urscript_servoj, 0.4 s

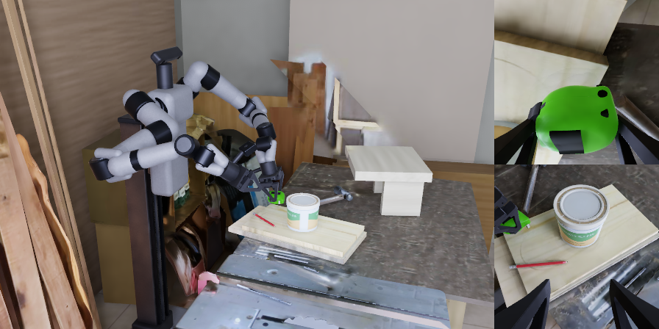R joints 27 72 55 -135 58 44 -49, 433 -278 212, 55 59 -59, 75 -67 2, 52. L joints -46 26 -60 -106 -56 -22 -84, 436 -39 81, 27 2 -96, -6 100 0, 63. Camera 901 -1661 815, -31 88 -34, 94 34 0
servoj([0.4783, 1.2568, 0.9610, -2.3649, 1.0041, 0.7757, -0.8572]) # right
rq_move(109) # right
servoj([-0.8093, 0.4496, -1.0434, -1.8449, -0.9810, -0.3856, -1.4594]) # left
rq_move(76) # left

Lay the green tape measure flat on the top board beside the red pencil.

servoj([0.6478, 1.2257, 1.1832, -2.1947, 0.8476, 0.6763, -1.1916]) # right
rq_move(106) # right
servoj([-0.8180, 0.2542, -1.1135, -1.6957, -1.0349, -0.3177, -1.4594]) # left
rq_move(140) # left
